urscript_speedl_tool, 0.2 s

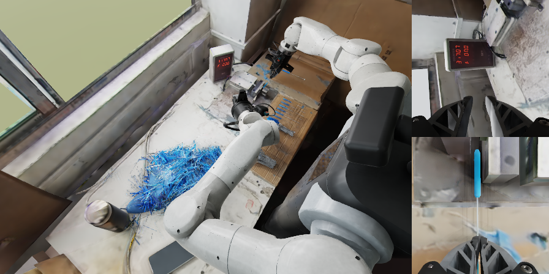R 351 794 824, -18 98 -9, -80 -9 59, 1. L 112 639 542, -18 42 89, 8 91 -41, 15. Camera 833, 0 87 50, 100 0 0

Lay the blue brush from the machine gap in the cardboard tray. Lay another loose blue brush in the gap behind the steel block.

speedl(in_tool([0.033, 0.002, 0.016, 0.00, 0.00, 0.00]), a=5) # right
rq_move(255) # right
speedl(in_tool([0.000, 0.000, 0.000, 0.00, 0.00, 0.00]), a=5) # left
rq_move(206) # left
